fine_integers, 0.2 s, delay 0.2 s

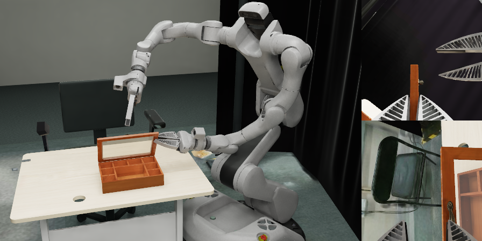R 590 -168 272, 59 53 -62, -27 -59 -76, 45. L 481 -114 170, 94 -22 26, -34 -73 59, 10. Base. Camera 1454 1182 847, -61 -71 -34, -76 65 0
58962,-16776,27200,-22052,6583,-5868,4505,48145,-11437,17049,15418,3291,18669,996,0,0,0

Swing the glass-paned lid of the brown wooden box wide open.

57912,-17149,30682,-22095,6722,-5555,6962,47470,-12917,18118,15619,2004,19517,0,-5,-11,-1
